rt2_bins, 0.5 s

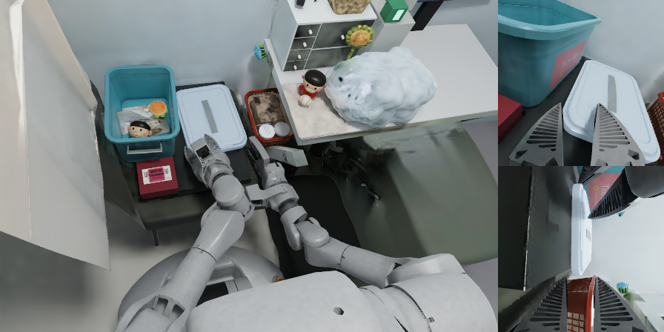R 553 -227 20, 97 13 -20, 20 3 98, 49. L 586 -55 28, 82 10 -56, 29 -92 27, 61. Camera 37 58 982, 41 -23 -88, -25 -96 14

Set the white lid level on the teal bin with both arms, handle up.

0 128 128 128 128 128 128 149 127 123 128 128 128 128 126
